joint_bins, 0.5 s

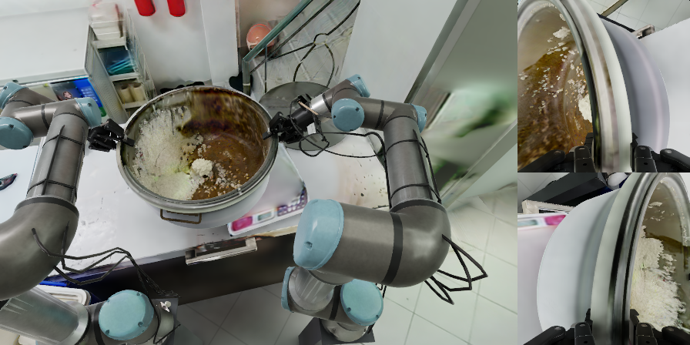R joints 74 -92 103 -82 -42 -25, 478 -96 319, -1 77 -63, -1 63 77, 38. L joints 102 -87 97 -89 -135 16, 470 352 322, 1 -72 -70, -1 70 -72, 38. Camera -171 -18 1081, 56 -4 -82, -6 -100 1

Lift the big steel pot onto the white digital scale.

114 127 127 143 125 113 1 115 125 133 118 128 115 0
